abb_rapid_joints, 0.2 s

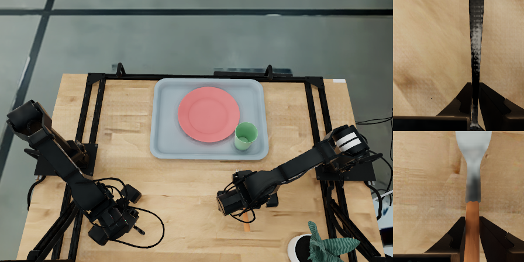R joints 24 113 80 -57 -1 109, -150 -130 62, -1 0 -100, 9 -100 0, 12. L joints -48 87 49 -40 -3 -15, -206 267 63, -11 -17 -98, -84 55 0, 5. Camera -318 30 1043, 40 0 -92, 2 -100 0
T_ROB_R: MoveAbsJ [24.4,112.6,80.0,-56.9,-0.6,108.7], vmax, fine, tool0;
T_ROB_R: g_MoveTo 11.5;
T_ROB_L: MoveAbsJ [-47.5,87.2,48.9,-40.1,-3.2,-15.2], vmax, fine, tool0;
T_ROB_L: g_MoveTo 5.5;

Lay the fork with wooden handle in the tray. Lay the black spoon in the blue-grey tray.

T_ROB_R: MoveAbsJ [22.4,107.3,73.2,-55.0,-1.1,109.6], vmax, fine, tool0;
T_ROB_R: g_MoveTo 0.0;
T_ROB_L: MoveAbsJ [-42.3,84.4,46.5,-40.4,-1.8,-7.0], vmax, fine, tool0;
T_ROB_L: g_MoveTo 0.0;
